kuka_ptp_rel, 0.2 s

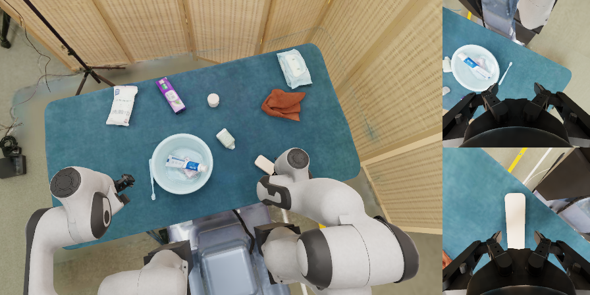R joints -8 -6 0 -174 -2 169 87, 297 -291 56, 2 -1 -100, -66 75 -2, 76. L joints -5 -46 15 -158 11 113 108, 304 309 294, 1 0 -100, -47 88 0, 85. Camera 169 -19 1227, 23 -4 -97, -19 -98 0

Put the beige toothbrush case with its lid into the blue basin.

R: PTP_REL {A1 -0.23, A2 2.30, A3 0.22, A4 0.28, A5 -0.14, A6 1.94, A7 0.14}
R: GRIP(76.0)
